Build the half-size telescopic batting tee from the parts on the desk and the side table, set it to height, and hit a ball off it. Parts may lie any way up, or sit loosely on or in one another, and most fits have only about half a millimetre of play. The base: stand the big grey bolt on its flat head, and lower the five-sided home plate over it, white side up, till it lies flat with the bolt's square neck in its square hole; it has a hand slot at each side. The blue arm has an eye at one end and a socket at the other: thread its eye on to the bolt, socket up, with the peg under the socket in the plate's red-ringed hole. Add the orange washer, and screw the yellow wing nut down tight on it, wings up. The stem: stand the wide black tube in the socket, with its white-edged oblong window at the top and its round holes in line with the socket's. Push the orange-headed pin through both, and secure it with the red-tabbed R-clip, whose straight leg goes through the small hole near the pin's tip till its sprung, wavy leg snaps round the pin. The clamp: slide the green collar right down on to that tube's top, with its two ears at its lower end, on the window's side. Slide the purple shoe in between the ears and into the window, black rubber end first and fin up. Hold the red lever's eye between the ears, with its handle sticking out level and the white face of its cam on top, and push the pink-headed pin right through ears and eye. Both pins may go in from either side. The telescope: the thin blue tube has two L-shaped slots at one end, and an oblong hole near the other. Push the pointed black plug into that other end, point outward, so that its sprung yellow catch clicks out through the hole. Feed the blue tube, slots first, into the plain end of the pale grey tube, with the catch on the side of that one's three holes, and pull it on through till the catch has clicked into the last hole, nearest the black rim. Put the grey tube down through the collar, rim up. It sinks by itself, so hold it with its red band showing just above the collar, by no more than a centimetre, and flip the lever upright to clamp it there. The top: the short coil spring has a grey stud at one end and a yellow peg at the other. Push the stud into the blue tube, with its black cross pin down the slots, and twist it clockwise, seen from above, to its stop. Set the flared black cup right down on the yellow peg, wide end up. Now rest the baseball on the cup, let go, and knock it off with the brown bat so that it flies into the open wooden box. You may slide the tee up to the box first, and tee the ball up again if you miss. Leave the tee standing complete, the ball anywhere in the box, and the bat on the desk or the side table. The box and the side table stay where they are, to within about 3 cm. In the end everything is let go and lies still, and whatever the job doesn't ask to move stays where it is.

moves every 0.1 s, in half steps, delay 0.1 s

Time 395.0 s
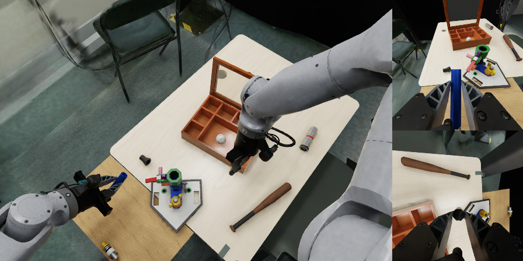C562 R529687320481593467430464439020e575562315 L446691312552564556569506428020e396606213

R430482480496502510490 L527484470514518492490
R432482480496502510490 L527482470515518492490
R432482480494502511490 L527484470515516492490
R432482482494502511490 L527486472514516492490
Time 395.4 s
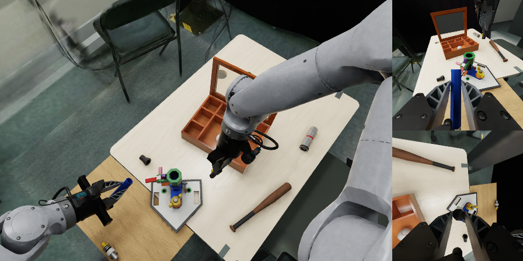C562 R515682316473590465431457442020e571561316 L452687307563554556560512421020e396606209

R430482482496502511490 L527486472514516492490
R430482482496502511490 L520490479511514494490
R432482480496502510490 L513494482507510495490
R432482480496502510490 L511494486507508497490
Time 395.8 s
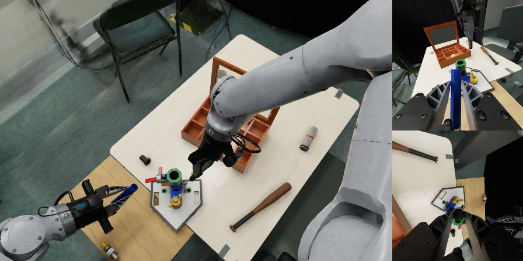C562 R501678313465586462434449445020e567561317 L456683303571546554552517417020e396606207

R432480480496500511490 L508498489
R432482480494502511490 L505502493
R430482482494502511490 L503504494
R436484483496502510490 L503504494
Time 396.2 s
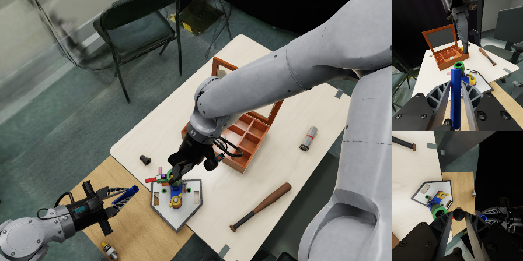C562 R487674309458581460437442448019e562562318 L457682302572544553551519416020e396606207

R446486485499502508490 L503504496
R457490489499500506490 L503502496
R465492490497500506490e491512505 L503502496
R471494493e495512505 L503502496
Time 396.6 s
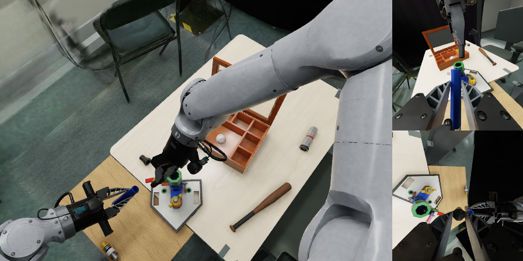C562 R477671306453578459440438450019e557562319 L457682302572544553550519416020e396606207

R485498495 L503504496
R487498496500502502490 L503504496
R487498496
R485498495497500504490
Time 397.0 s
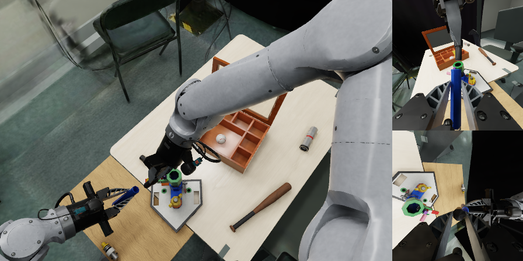C562 R473670305451577459441436451019e557564320 L457683301572544553550519416020e396606207

R485498495
R485498495
R485496495500500502490
R490498496
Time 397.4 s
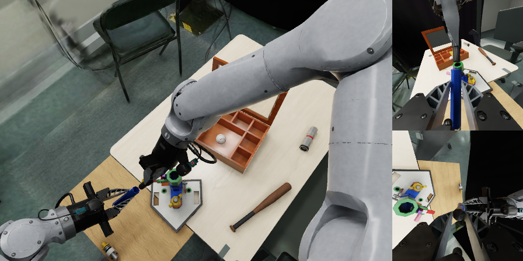C562 R470669304450576458442435452019e555564320 L458683301573544553550518416020e396606207

R496502499
hold
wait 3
R494504499
R489508496
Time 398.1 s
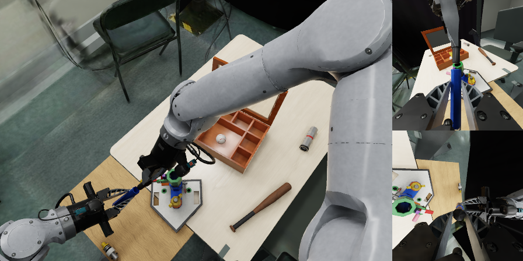C562 R469669304449575458442434452019e555564320 L458683301573544553550518416020e396606207

R493506495
R495506495
R494506497
R494508497
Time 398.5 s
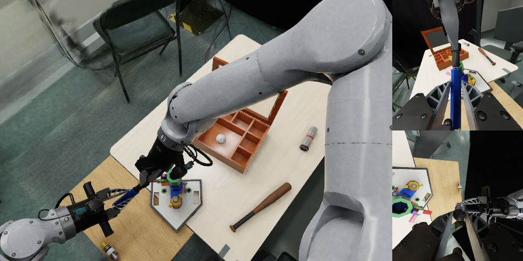C562 R468670304449575458442434452019e553565320 L458683301573544553550518416020e396606207

R494508499
R494506499
R494506499
R496504499
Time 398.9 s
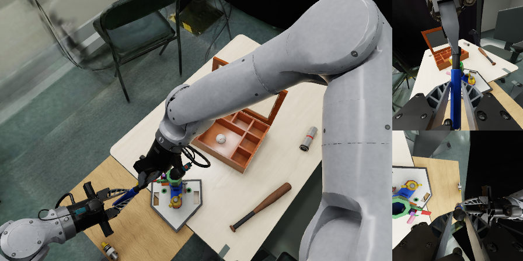C562 R467671303449575458442434452019e552566321 L457683301573544553550518416020e396606207

hold
hold
hold
R496504499
R492508497
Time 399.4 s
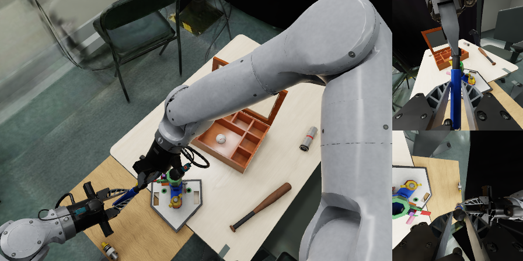C562 R466672303449575458442434452019e551566321 L457683301573544553550518416020e396606207

R490510496
R490510496
R490510496
R490510496
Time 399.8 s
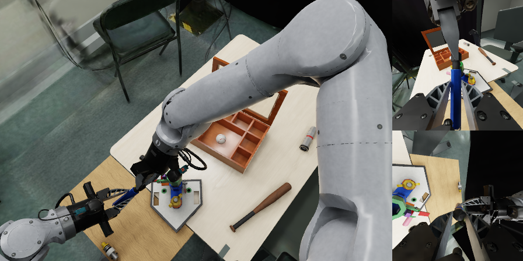C562 R464674303449575458442434452019e549568321 L457683301573544553550518416020e396606207

R490510496
R490510496
R490510496
R490510496
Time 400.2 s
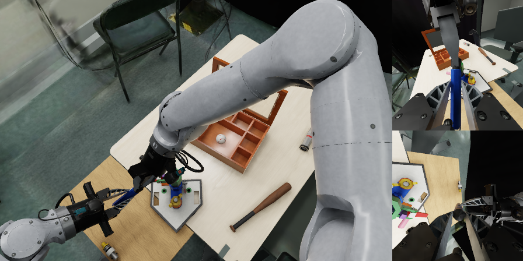C562 R463676302449575458442434452019e547569322 L457683301573544553550518416020e396606207

R494506499
hold
L502496502
L502496502
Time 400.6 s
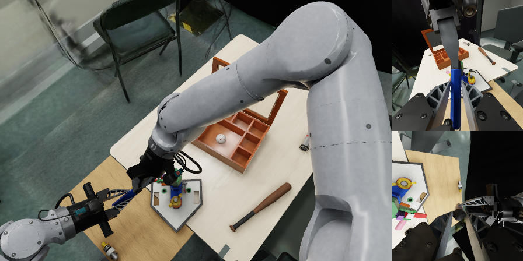C562 R462677302449575458442434452019e546570322 L457683301572545553550518416020e396606207

hold
hold
L502496500
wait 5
R500500500500500500514
R500500500500500498512
R500500500500500498509
L490508500
R504502499 L492506501
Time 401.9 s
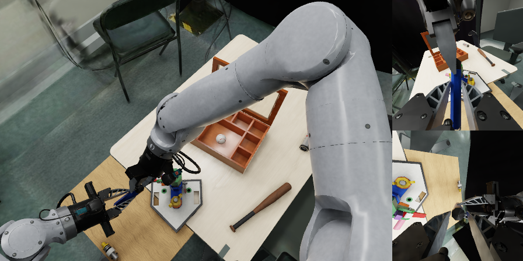C562 R461677302449575458442434452030e545570322 L458682301573543553550518415020e396606207

R504502499 L494504499
L496504499
L496504499
L496504499
L496504501
L496504499
L496504499
L496502499
hold
L498502500
hold
L498502500
L496504499
L496504499
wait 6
R509486508
R518472515
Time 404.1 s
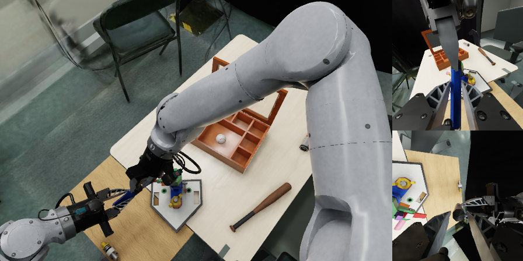C562 R462677302450576458442435452030e546569322 L458683301573544553550518415020e396606207

R533462530504496501530
R549458537504492499530
R559480534507486493518
R564506531512478492500
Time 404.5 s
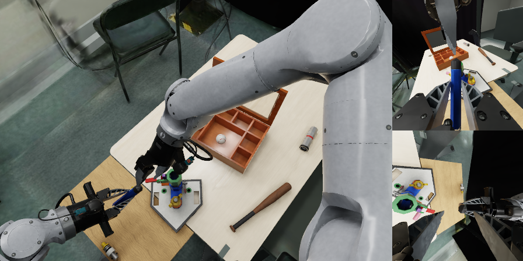C562 R470671306454578457443437447058e552565320 L458683301573544553550518415020e396606207

R549514521509480493500
R547514522510482491500
R557518522512476490500
R547514520510482491500
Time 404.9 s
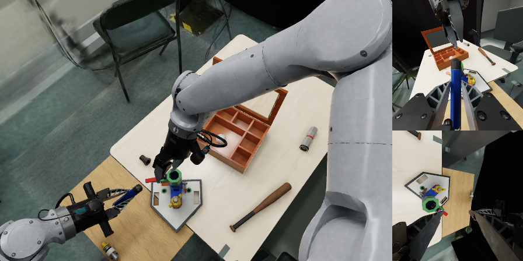C562 R482674311467584457449445433059e555564320 L458683301573544553550518415020e396606207

R547514520508482491500
R557518522510476490500
R547516520510482491500
R548516518510480491500
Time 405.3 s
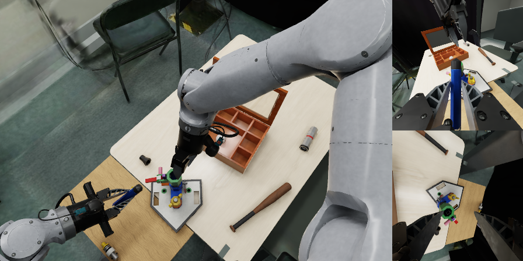C562 R494677315480589459457454422059e555563320 L458683301573544553550518415020e396606207

R559518520510474490500e487484496
R548516516508480491500e481482495
R547514520510480491500
R557518522512476490500
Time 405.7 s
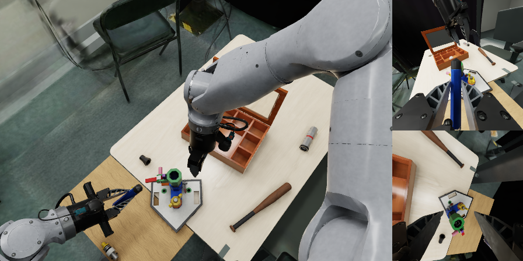C562 R505681318493592462468462413059e554562319 L458683301573544553550518415020e396606207

R548516516510480491500
R548516514509480493500
R558518518510474491500e483488495
R549516512508480491500e480488497
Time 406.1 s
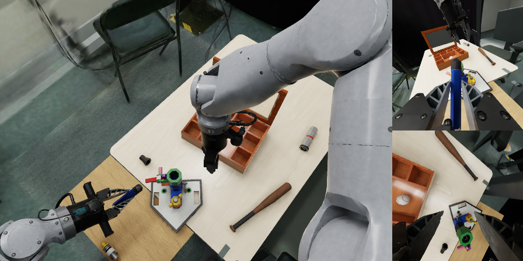C562 R516685322504595470481471406059e553560319 L458683301573544553550518415020e396606207

R550514517510478490500
R557518520512474490500
R548516514508480491500
R548516514508480491500
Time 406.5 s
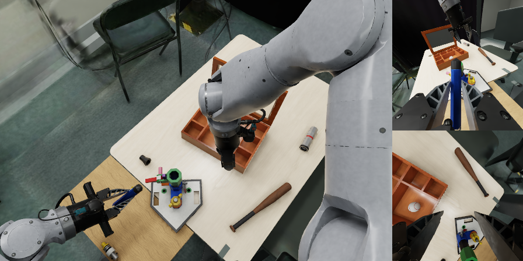C562 R527688326515596478494479402059e551559318 L458683301573544553550518415020e396606207

R559520520510474490500
R551518513508480491500
R551518511508480489500
R560522516510474488500
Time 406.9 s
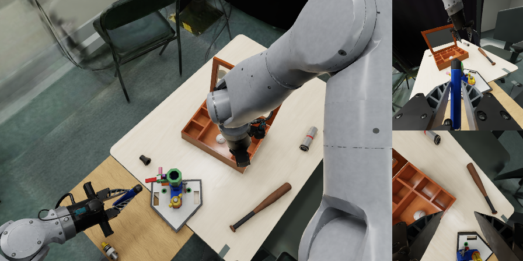C562 R538691331525596488509486401059e550559318 L458683301573544553550518415020e396606207

R551518511508478491500
R551518509508480491500
R560522514510476490500
R551520509506480491500
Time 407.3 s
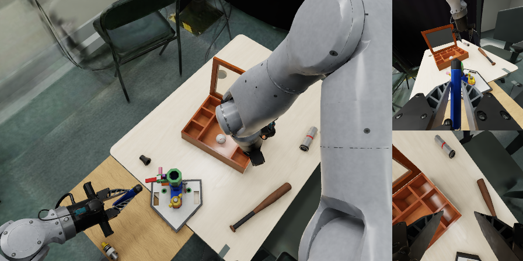C562 R549695335532595501525493403059e549560318 L458683301573544553550518415020e396606207

R553520509506480489500
R560522516510474488500
R554518507506480489500
R554518507506480491500
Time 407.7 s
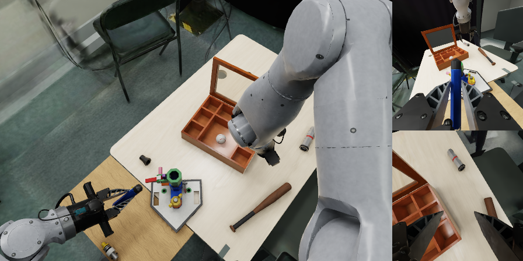C562 R560698339538592513540497408059e548563320 L458683301573544553550518415020e396606207

R560522518510474490500
R556520507506480489500
R556520505506480489500
R562522515510474490500
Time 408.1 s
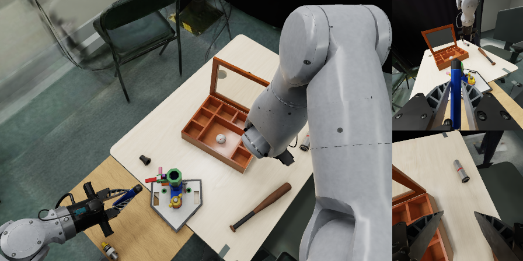C562 R570701343541588526554500416059e547568321 L458683301573544553550518415020e396606207

R558520506506480489500
R558522504506482489500e492542509
R560522516510476490500e494550509
R559520510508480487500
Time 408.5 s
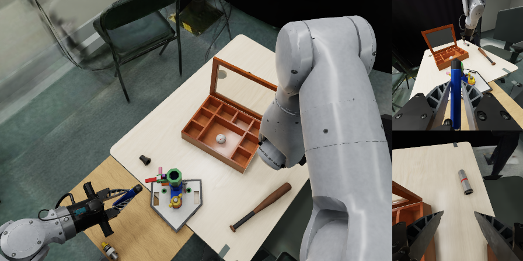C562 R581705347541582539567502426059e547574323 L458683301573544553550518415020e396606207

R550518506506484489500
R541516507505484493500
R541514507505486493500
R534512504503490494500
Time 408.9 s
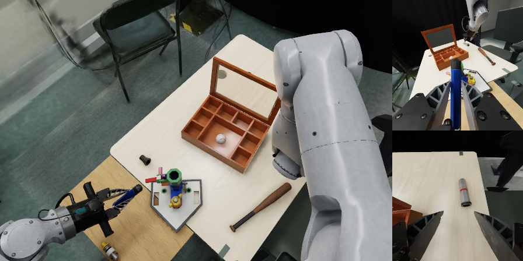C562 R590708349540577549576501436059e548582324 L458683301573544553550518415020e396606207

R526510502503492494500
R516506501
R514506500500496498500
R514506502500494498500
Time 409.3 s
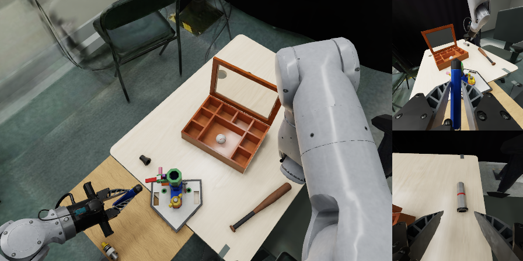C562 R594709350540575553580500440059e549586324 L458683301573544553550518415020e396606207

R518506503503496496500
R516506503503496496500
R516508503502494498500
R512506500
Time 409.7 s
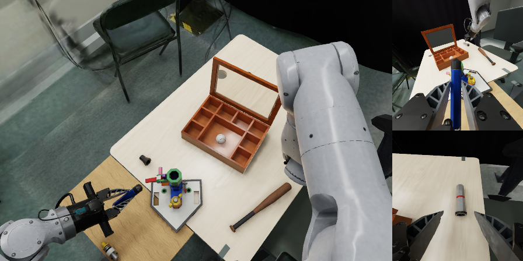C562 R596710352539573556582500443059e550588324 L458683301573544553550518415020e396606207

R511504498e492510501
Re488506500
hold
hold
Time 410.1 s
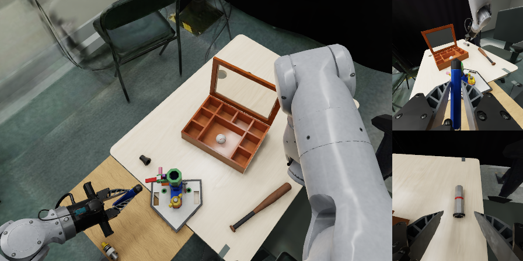C562 R598710352538573557583500444059e550590324 L458683301573544553550518415020e396606207

hold
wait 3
R505514507500500498486
R510528514500500498486
R513538516500500500492
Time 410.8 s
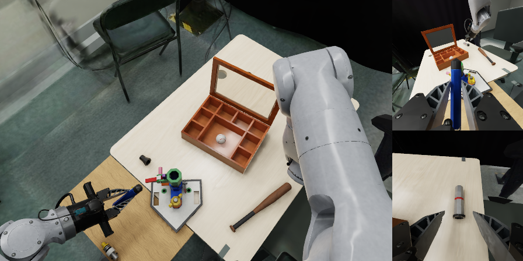C562 R599712353539573557583500444050e550592324 L458683301573544553550518415020e396606207

R514536515
R514532513
R509522508
R509516506
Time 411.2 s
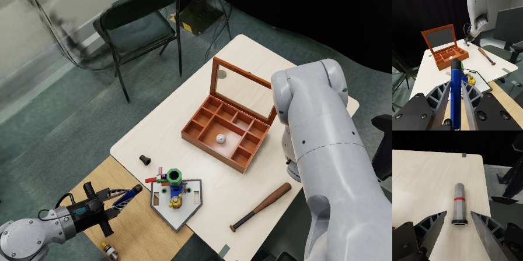C562 R601718356539573557583500444046e551598323 L458683301573544553550518415020e396606207

R509514508
R507514507
R507512507
R506510503
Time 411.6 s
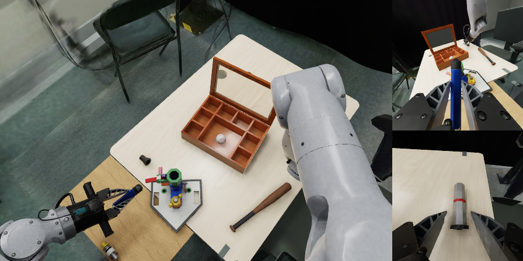C562 R602721358539573557583500444046e551601323 L458683301573544553550518415020e396606207

R505510505
R505512505
R505508505
R504504501
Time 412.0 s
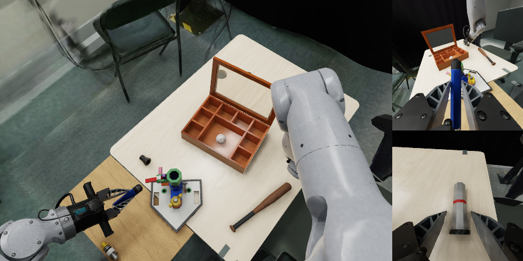C562 R603723359539573557583500444046e552603323 L458683301573544553550518415020e396606207

hold
hold
hold
R500500498500500500460
R500500500500500500460
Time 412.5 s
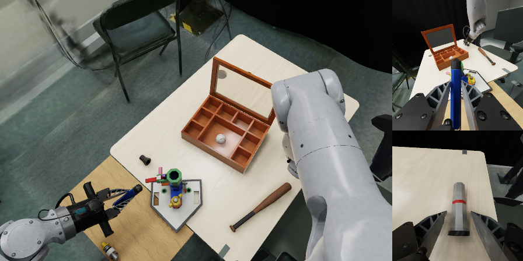C562 R603723359539573557583500444039e552603322 L458683301573544553550518415020e396606207

R500500500500500500468
R500500500500500500475
R500500500500500500475
R500500500500500500475
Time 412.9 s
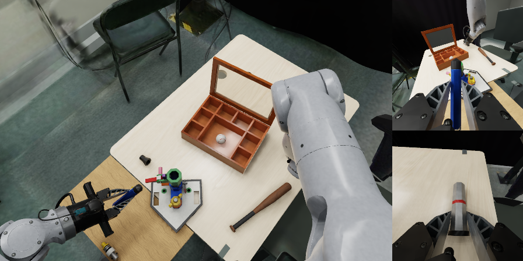C562 R603723359539573557583500444026e552603323 L458683301573544553550518415020e396606207

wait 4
R500490500
R500482500
R502464502
R499450504
R499448506
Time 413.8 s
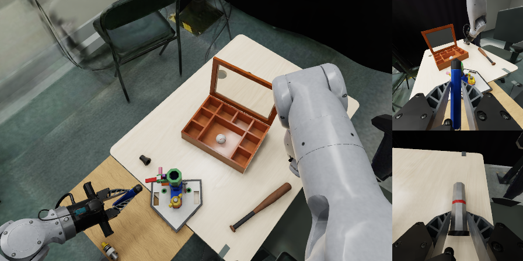C562 R604719358539573556583499444026e552599323 L458683301573544553550518415020e396606207

R499454506
R497474506
R497488506
R497496504
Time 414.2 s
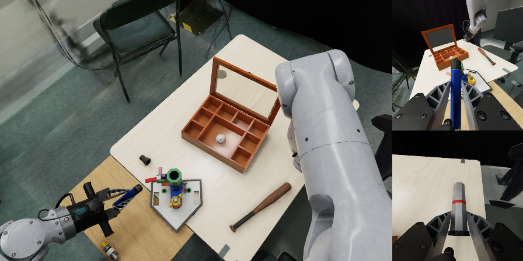C562 R604713359539573556583500444026e551593324 L458683301573544553550518415020e396606207

R499496504
R500498502
hold
hold
R498498502
R500498502
R500498502
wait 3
R494494499502506502490 L500496502496494497490
R488490498503512505490 L497494506493488495490
R477484494509522510490 L497488508487478492490
R473480491510530514490 L496486510485472491490
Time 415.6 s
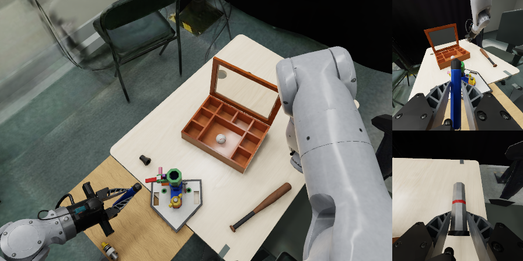C562 R602711358541573556579503439026e552590324 L457682302570545556556513418020e396606206

R469478489509534516490 L499484508484470489490
R467476490512536514490 L496484510484468489490
R466476488512536514490 L496482510484468489490
R466478488511534516490 L499482508482468489490
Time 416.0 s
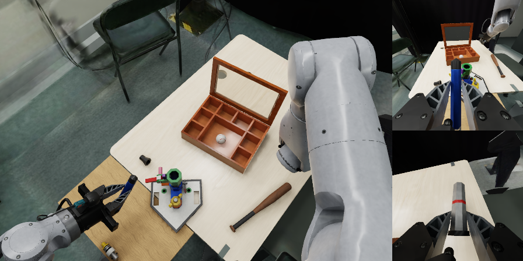C562 R597706356547573550561515422026e555583324 L456680304559547565574499433020e396604202

R467478488511534516490 L499484508482468489490
R467478490514536515490 L499482508484470489490
R465478490514536515490e509476495 L496482510484470489490
R465480490511534516490e503476496 L496482510484468489490
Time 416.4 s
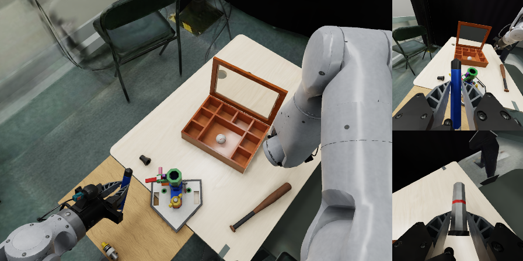C562 R591702353552573544537527411026e559577323 L454677306547553571587485454020e396603199

R463480492512532514490 L498482510484468489490
R463478492514532513490 L501484508484470489490
R466480488514534515490 L500482510484470489490
R466482488514534515490e494482497 L502482511484470489490
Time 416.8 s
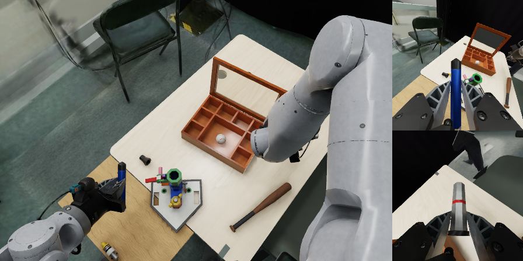C562 R585698350555574538512538408026e561573322 L452674308533559574594474479020e396603199

R465482490514534513490e482480499 L502480511484470489490
R463478494514532511490 L502480513484470489490
R465480494514532513490 L502478514486470489490
R465482492514532515490 L502478514486470489490
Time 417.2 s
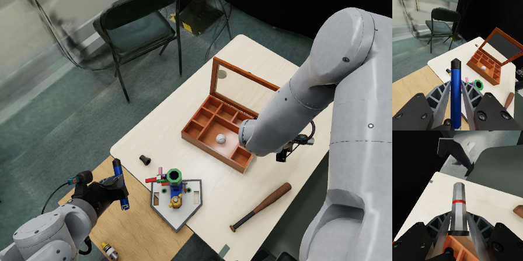C562 R579694348558576530485547413026e561570321 L451672310520567571594465506020e396604202

R465482490514534513490e490482496 L502478514484468489490e503518529
R465482490514534513490e484482497 L501476516486468489490e504520533
R464480496514532511490 L506478515486470489490
R465480494514534511490 L504482513484470489490
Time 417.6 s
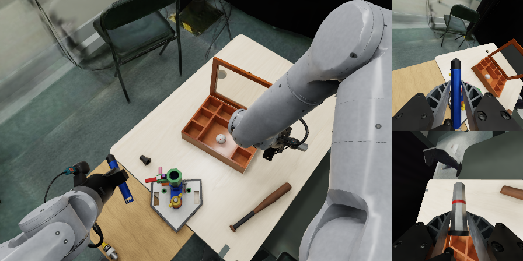C562 R573690344558578523459552425026e560568321 L450669312509575566586461533020e396606208

R465480494514534511490 L501478516486470489490
R465480494515534509490 L497478518486468489490
R465480494513534508490 L497478518486468489490
R465482494513534508490 L499478518486468489490
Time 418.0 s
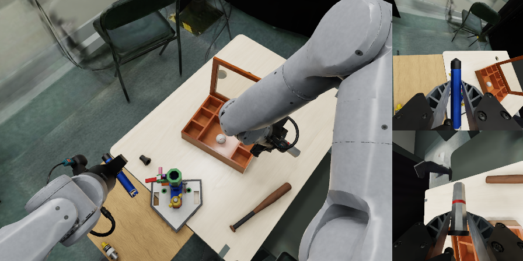C562 R566687342558580515439555443026e559565320 L449666313500583556572461557020e398608217

R464480496513536508490 L499478518486468489490
R465480494513534506490 L499478518486470489490
R464482496513534506490 L497478516484470489490
R465482492511536506490 L497478516484468489490
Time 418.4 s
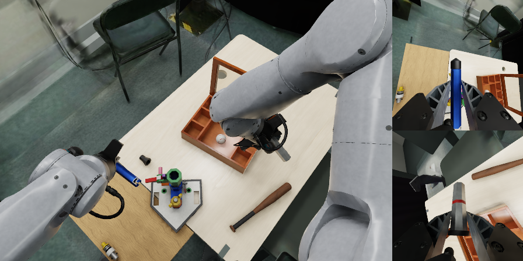C562 R560683339557582506424556466026e557563319 L448663315495589544553465577020e400608226

R478488500508520503490 L500484514493480495490e504472533
R480490501506518503490 L502486513495484495490e501464529
R481490495506524503490 L495488507490480496490
R478488498508522503490 L494486511491480494490
